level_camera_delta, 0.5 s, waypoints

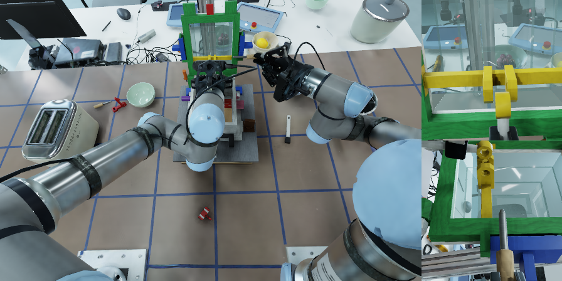R 126 475 500, -69 17 70, 1 -97 25, 13. L -23 514 476, 2 46 89, 100 0 -2, 8. Camera 795, -5 91 41, 100 6 0

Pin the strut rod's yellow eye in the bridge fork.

R500500500500500500487 L500501503497500500493
